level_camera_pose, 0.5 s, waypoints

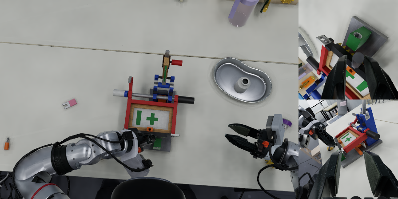R 200 783 155, -90 11 42, 42 46 78, 31. L -1 847 146, 55 81 21, -78 59 -21, 23. Camera 925, 0 96 29, 100 0 0
R550696289410511542542546578031 L500712287555581521422559479023

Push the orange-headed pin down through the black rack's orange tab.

R550696289410511542542546578032 L491704284553582522421557479023
